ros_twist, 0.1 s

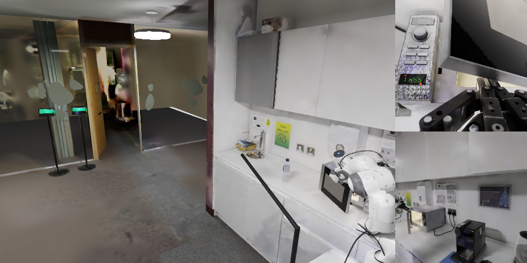R 407 -419 254, 4 -68 -74, 100 6 1, 0. Camera -409 1308 1060, 84 -47 -27, -49 -87 0

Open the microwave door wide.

twist: {linear: {x: 0.054, y: 0.115, z: 0.002}, angular: {x: 0.00, y: 0.00, z: 0.00}}
gripper: {position: 0.000}
